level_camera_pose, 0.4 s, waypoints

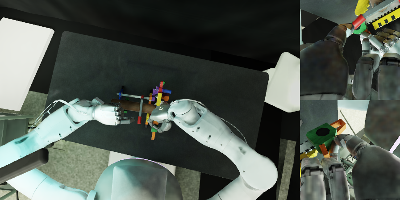R 23 1089 -89, -12 77 -63, 60 -44 -66, 0, tips -41 -93 190, -40 -96 191, -27 -79 96, -7 -82 91, 12 -87 82. L -97 1075 -38, 71 71 2, 70 -71 11, 28, tips -51 76 195, -50 113 194, -26 78 96, -7 82 92, 11 86 82. Camera 1287, 0 100 4, 100 0 0
R506772228488577437560456434000t500500500i500500500m500500500r500500500l500500500 L476769241571571502570429511028t500500500i500500500m500500500r500500500l500500500

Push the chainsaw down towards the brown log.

R506774228488577438560456433000 L476769241571570503570429511031t500501500i500499500
